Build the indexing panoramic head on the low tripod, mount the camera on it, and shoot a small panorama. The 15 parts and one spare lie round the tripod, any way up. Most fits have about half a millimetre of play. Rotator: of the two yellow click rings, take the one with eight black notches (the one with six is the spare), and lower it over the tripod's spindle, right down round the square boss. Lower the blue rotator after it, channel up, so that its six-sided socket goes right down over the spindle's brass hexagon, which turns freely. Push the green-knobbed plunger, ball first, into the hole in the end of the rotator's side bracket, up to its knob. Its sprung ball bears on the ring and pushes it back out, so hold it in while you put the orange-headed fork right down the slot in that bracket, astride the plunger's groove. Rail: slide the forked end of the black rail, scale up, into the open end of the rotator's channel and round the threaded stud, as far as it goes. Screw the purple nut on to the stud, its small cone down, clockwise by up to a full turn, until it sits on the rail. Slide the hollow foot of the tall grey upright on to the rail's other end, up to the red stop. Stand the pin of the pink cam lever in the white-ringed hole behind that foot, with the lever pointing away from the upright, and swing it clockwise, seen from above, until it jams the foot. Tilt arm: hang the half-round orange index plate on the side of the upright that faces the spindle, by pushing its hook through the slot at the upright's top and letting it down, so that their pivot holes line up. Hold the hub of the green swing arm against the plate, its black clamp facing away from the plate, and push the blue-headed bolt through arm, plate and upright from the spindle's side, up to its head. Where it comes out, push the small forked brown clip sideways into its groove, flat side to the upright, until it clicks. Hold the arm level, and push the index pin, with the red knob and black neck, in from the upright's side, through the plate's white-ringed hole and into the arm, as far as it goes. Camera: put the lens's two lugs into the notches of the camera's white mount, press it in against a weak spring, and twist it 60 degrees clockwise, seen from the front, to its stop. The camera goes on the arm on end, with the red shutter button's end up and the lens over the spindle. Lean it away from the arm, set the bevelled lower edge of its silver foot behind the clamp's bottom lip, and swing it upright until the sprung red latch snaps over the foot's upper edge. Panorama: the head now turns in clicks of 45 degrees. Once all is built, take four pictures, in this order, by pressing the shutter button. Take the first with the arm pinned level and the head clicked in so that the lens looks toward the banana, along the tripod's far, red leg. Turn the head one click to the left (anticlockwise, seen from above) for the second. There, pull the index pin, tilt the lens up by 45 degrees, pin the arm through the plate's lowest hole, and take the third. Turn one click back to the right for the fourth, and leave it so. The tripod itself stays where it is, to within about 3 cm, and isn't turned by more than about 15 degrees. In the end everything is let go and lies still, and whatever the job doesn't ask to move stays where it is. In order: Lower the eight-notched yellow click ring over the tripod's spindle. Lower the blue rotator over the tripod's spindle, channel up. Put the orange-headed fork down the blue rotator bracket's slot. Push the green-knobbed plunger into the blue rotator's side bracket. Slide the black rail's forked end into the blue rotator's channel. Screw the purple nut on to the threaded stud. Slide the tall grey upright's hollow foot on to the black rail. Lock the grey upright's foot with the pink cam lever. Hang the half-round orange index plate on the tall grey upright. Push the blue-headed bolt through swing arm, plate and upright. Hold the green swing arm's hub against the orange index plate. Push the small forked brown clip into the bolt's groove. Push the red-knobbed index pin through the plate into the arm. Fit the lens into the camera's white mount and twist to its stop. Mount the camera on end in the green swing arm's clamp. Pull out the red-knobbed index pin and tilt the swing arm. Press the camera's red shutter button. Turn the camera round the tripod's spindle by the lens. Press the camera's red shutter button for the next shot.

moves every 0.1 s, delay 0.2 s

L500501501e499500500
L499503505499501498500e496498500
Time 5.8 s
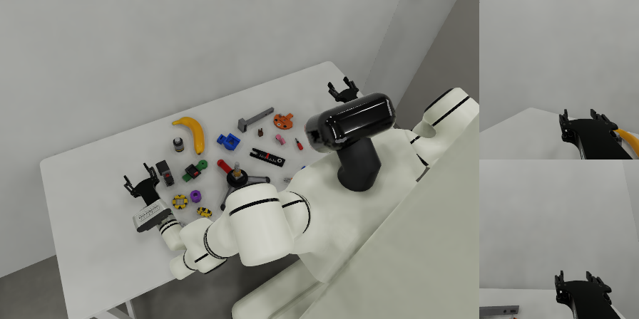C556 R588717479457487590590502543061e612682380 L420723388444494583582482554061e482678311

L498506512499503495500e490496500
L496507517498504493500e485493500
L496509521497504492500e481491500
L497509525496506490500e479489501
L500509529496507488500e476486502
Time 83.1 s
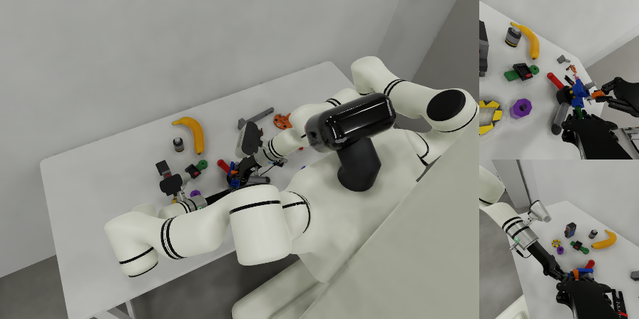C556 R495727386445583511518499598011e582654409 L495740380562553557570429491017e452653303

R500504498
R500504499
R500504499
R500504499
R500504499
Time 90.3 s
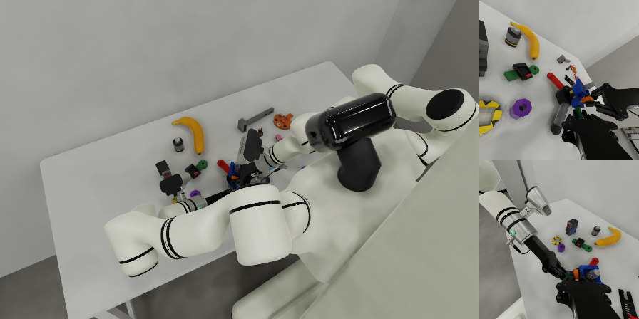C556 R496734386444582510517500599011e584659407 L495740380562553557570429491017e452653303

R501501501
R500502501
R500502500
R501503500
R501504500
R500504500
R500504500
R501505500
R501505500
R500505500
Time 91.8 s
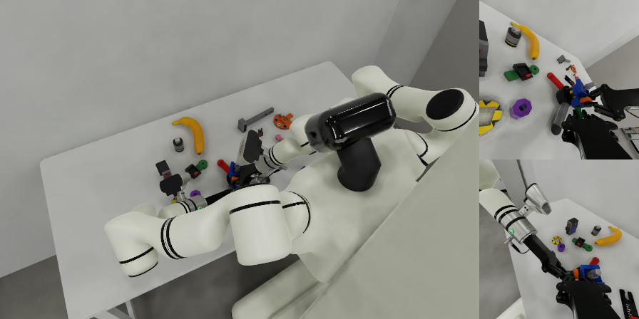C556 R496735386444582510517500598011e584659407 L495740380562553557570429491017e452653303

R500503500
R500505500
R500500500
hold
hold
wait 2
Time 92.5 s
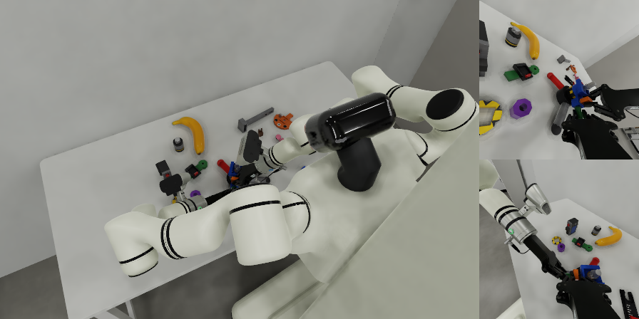C556 R495735386444582510517500598011e584659407 L495740380562553557570429491017e452653303

R500499501
R501498501500500501490
R500498501
hold
hold
hold
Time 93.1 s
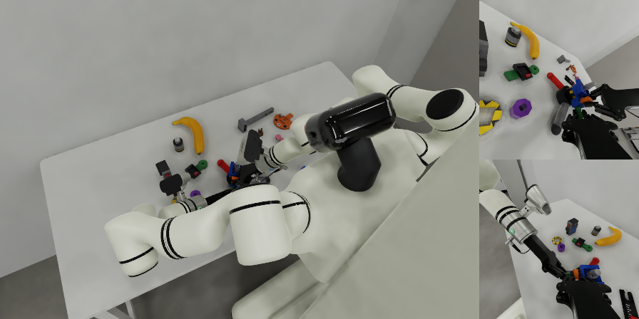C556 R496735386444582510517500599011e585659407 L495740380562553557569429491017e452653303

R500500501
R500501501
R500502501
R500502501
R500503501
R500503501
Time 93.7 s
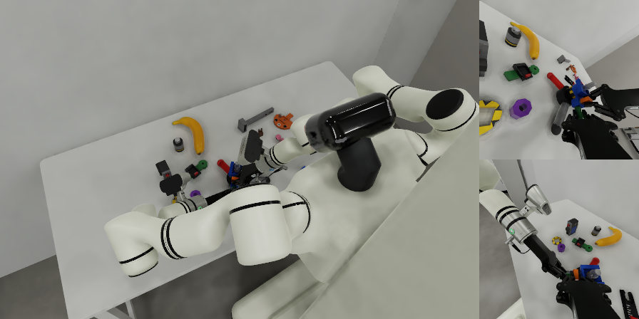C556 R496735386443582510517500599011e585659407 L495740380562553557569429491017e452653303

R500500500
hold
R500500500
hold
R501499499
R502498499
R501498499
hold
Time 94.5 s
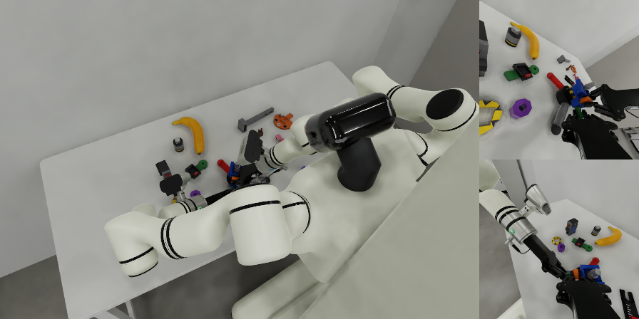C556 R496735386443582510517500598011e585659407 L495740380562553557569429491017e452653303

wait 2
R501501500
R501502500
R501502499
R501503499
R501504500
R501504500
R501505500
R501505500
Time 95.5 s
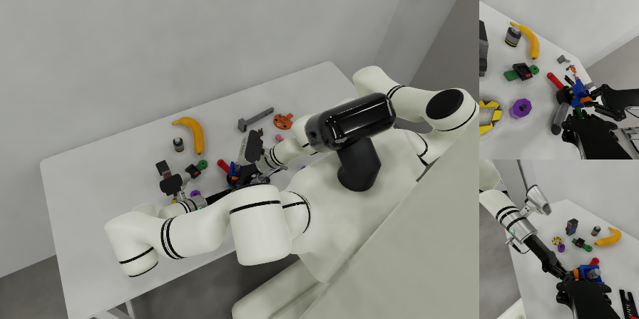C556 R496735386443581510517500598011e585659407 L495740380562553557569429491017e452653303

R501505500
R500500500
hold
hold
hold
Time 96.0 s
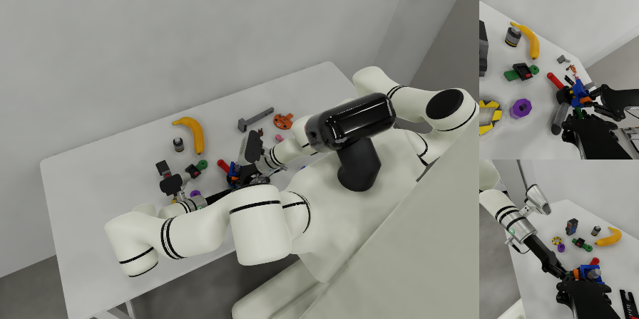C556 R496735386443582510517500598011e585660407 L495740380562553557569429491017e452653303

hold
R501500500
R501499501500499500490
hold
R500500500
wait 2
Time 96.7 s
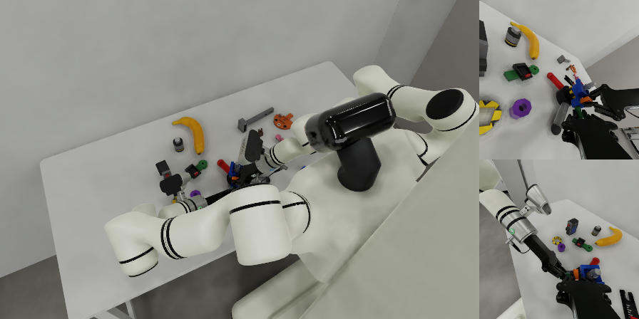C556 R496735386443582509517500599011e585659407 L495740380562553557569429491017e452653303

hold
R500499500
R499498500499500501490
hold
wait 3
R500500500
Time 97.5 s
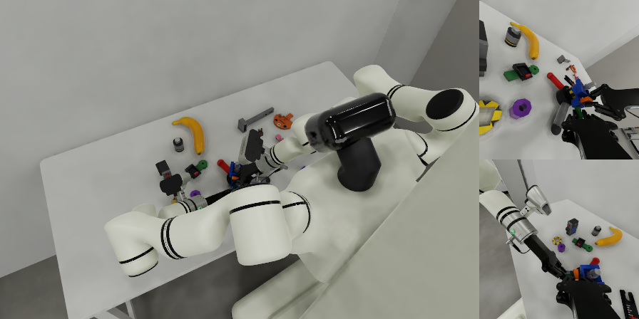C556 R496735386443582509517501599011e586659407 L495740380562553557569429491017e452653303

hold
R500501500
R500502500
R500503500
R500503500
R500504500
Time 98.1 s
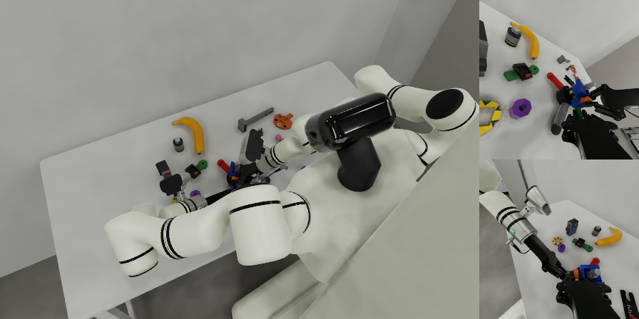C556 R496735386442581509517501599011e586659407 L495740380562553557569429491017e452653303

R500500500
hold
hold
hold
R501500501
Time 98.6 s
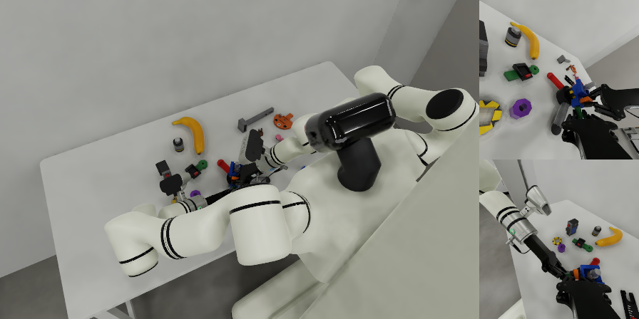C556 R496735386442581509517501599011e586659407 L495740380562553557570429491017e452653303

R501499502501500499490
R501499502
R501499502
R501500502
R501500502
R501501502
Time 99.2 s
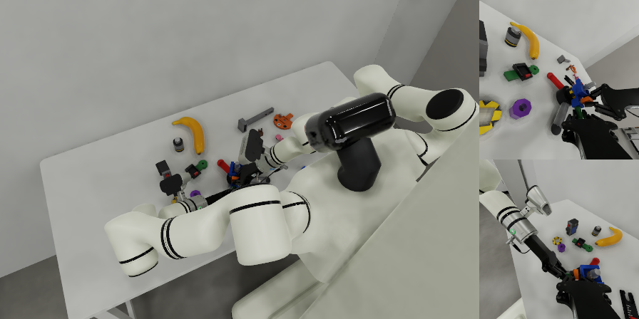C556 R496735386443582509516501599011e586659407 L495740380562553557569429491017e452653303

R501502502
R501502502
R500503502
R500504502
R501504502
R501505502
R500500500
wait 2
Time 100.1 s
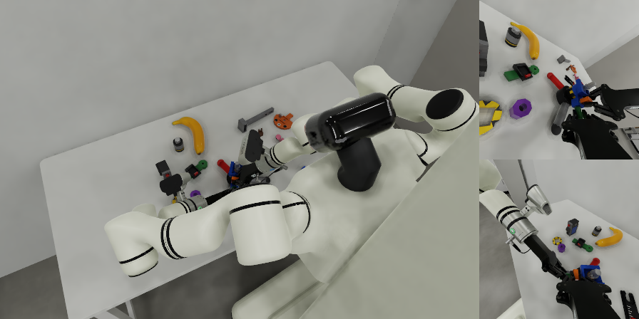C556 R496735386443581509516500599011e586659407 L495740380562553557570429491017e452653303

hold
hold
R500500499
R500499499
hold
hold
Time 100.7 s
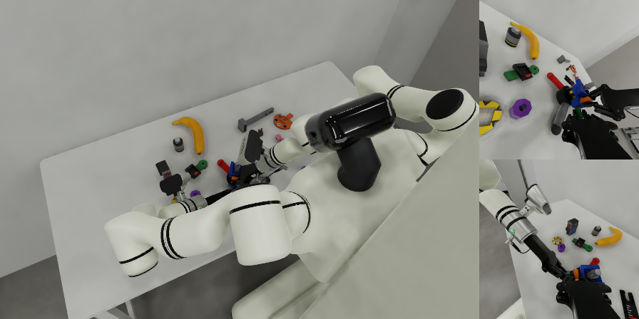C556 R496735386443582510517500599011e585659407 L495740380562553557569429491017e452653303

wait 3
R500501499
R500502499
R500502499
R500503499
R500503499
R500500500
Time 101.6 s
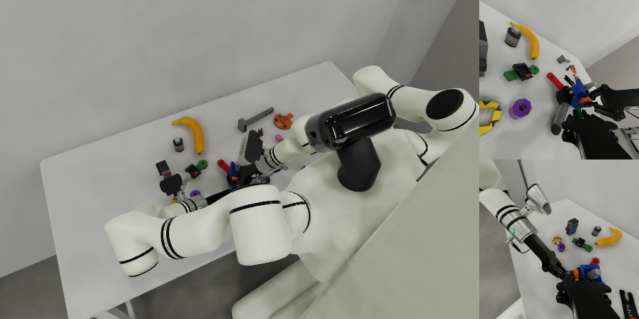C556 R496735386443582510517500599011e585659407 L495740380562553557569429491017e452653303

hold
hold
hold
hold
R499499500
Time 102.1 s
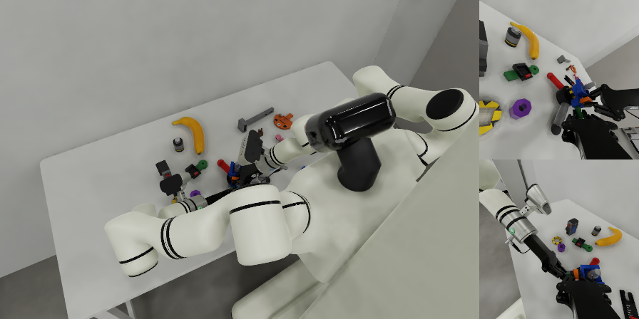C556 R496735386443582510517500599011e585659407 L495740380562553557569429491017e452653303

R498498501
R498499501
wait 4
R499501501
R500500500
hold
hold
hold
R501499500
R503498500501501501490
R502499500
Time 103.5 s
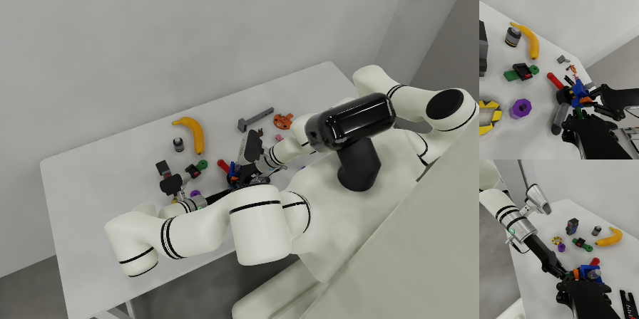C556 R496735386443582509516500599011e585659407 L495740380562553557570429491017e452653303

hold
R502501500
R502501500
R502502500
R502503500
R501503500
R501504500
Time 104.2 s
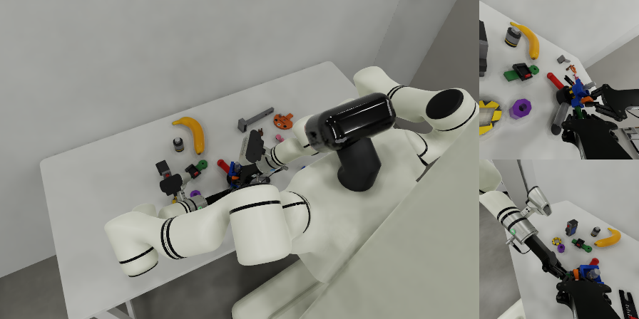C556 R496734386442581511517499599011e586660407 L495740380562553557569429491017e452653303

R501504500
R501504500
R502504500
R500500500
hold
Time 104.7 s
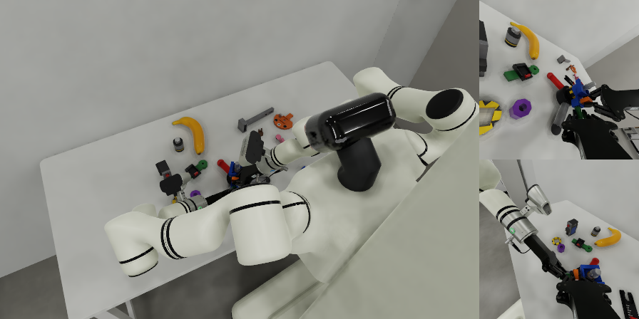C556 R496735386442581511517499599011e586660407 L495740380562553557570429491017e452653303

hold
hold
hold
R500500500
R501499501499499499490
hold
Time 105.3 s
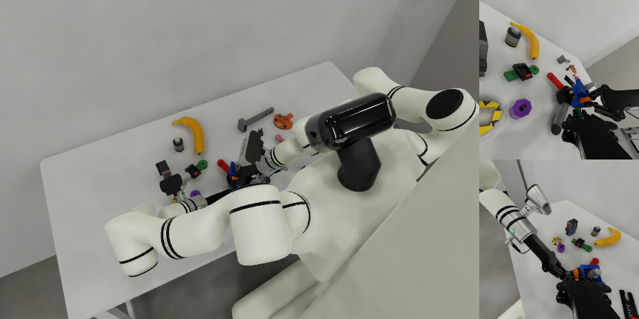C556 R496735386442581511517499598011e586660407 L495740380562553557570429491017e452653303

hold
R500500500
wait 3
R500500500500500500514
R500499500500500500507
hold
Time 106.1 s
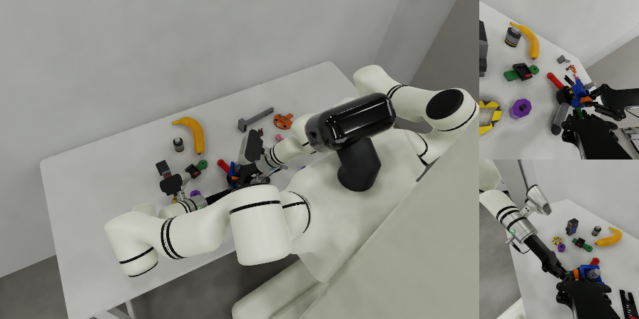C556 R496735386443582509517500599011e586659407 L495740380562553557569429491017e452653303

hold
R499497500
R499496500
R499496500
R499496500
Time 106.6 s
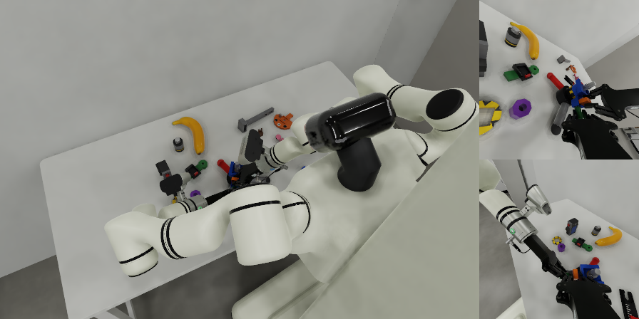C556 R496734386443582509517500599017e585659407 L495740380562553557569429491017e452653303

R499497500
R499498500
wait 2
L500500500500500500514
L500500500500500500511
L500501500500501500508
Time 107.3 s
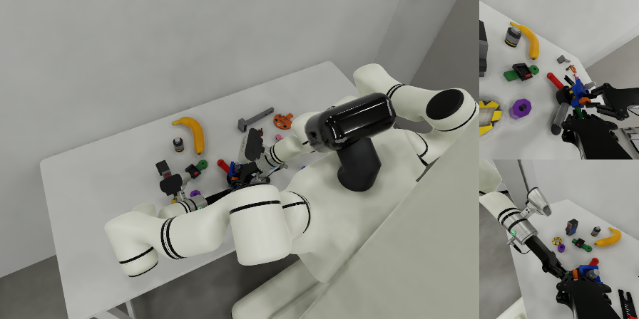C556 R496733386443582509517500599017e585658408 L495740380562553558569429491018e452653303

L502503496
L502503496
L501502497
R505492499 L494496492
R510485498 L488490487
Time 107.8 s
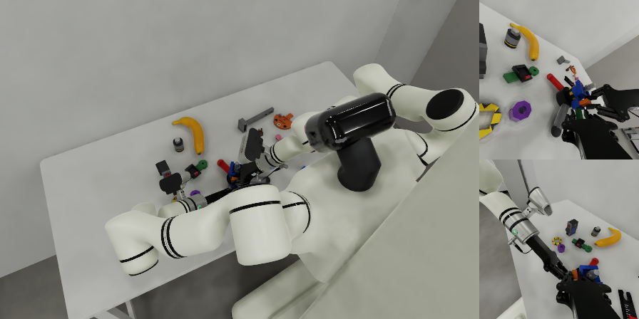C556 R496733386443582509517500599017e586658408 L495740381562553558569429490027e451652303

R518486509498502496530 L481483487494501502500
R523489520496504492530 L478477490489503503500
R519492521498503493519 L479480496493504504500
R516499522498503493500 L483483500493505504500
R517505526496504491500 L489484499489505503500
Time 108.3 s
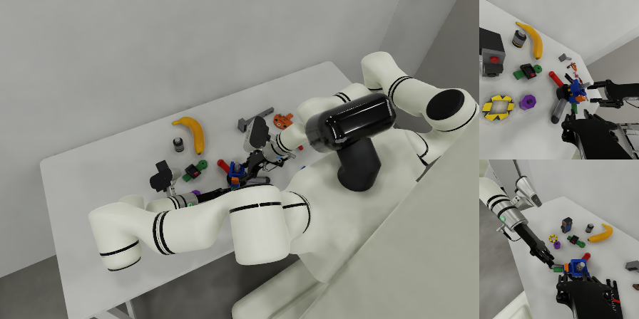C556 R503727391449585509520502598044e588652412 L489732375563559551570429496027e447642304

R516505531497506490500 L487480505490506504500e495475518
R515508529497506490500 L488481503490506504500e498480517
R515512528497505490500 L487484501490506504500
R515513528497506491500 L487483502490506504500
R513514526497506492500 L487481504490506504500
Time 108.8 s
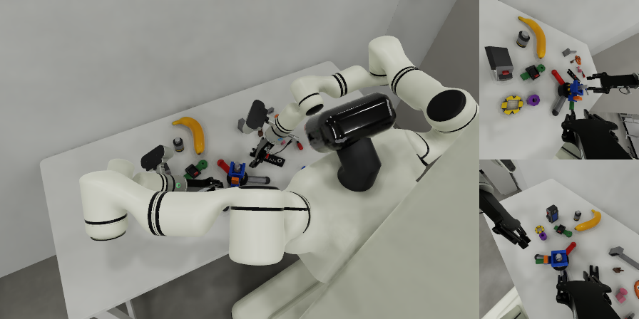C556 R512730405465593508528502596046e589644416 L483724375564570532573432504027e444630313

R513518526497506491500 L487481504490506505500e504488522
R513519524497505491500 L487481504490505505500e505492520
R507511510498503495500 L494490501494503503500
R505511507498503496500 L494491502496503505500
R505515509498502496500 L491488501495502507500
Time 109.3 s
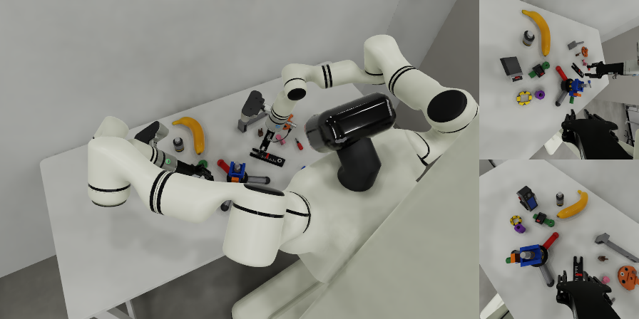C556 R519738419481598507537501593046e586643415 L477716375560579513578438510027e446623324

R506515511499503496500 L490486504496502507500e502490506
R504513506498502497500 L491489502497502506500e501495504
R503510504498501497500 L493493499497502505500
R500509500 L493494500499501506500
R498508497 L494494502500501506500
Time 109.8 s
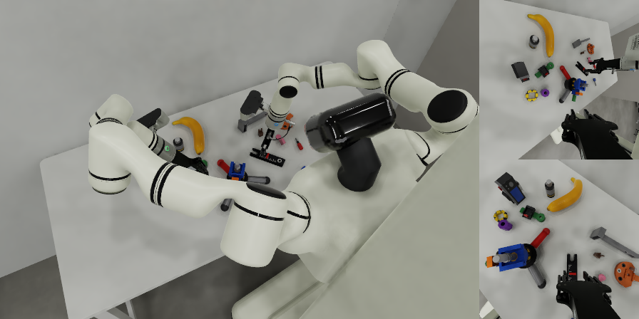C556 R523744425488599505540500592046e582645413 L473711376552585505584448512027e447618327

R498509497 L492494502500501507500
R500509499 L493494502501500507500
R500509499 L494494502501500506500e498493493
R500509499 L492495501500500506500e498495494
R500507498 L495498499500501504500
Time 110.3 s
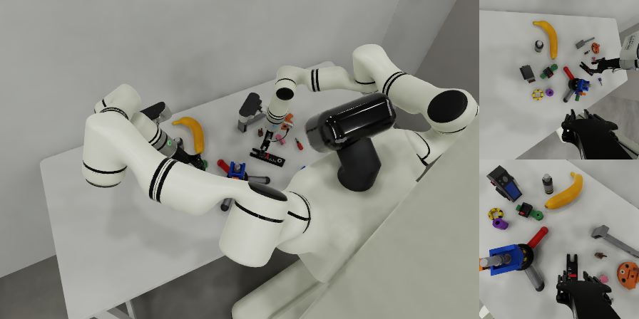C556 R522748425489599505541500591046e580647412 L471708377543590505590457512027e447612326

R500504498 L498499500
R500502498
R500502499
R500502499
R500502498
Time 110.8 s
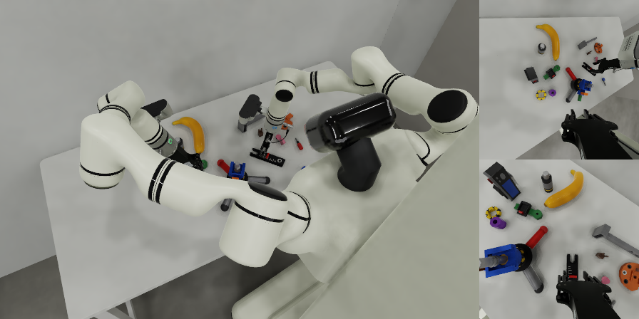C556 R522749425489599505541500591046e579648411 L470708377539592505591461511027e446611325

R500501498
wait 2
R499503499
R499506500
R500507501
R500507500500501500500
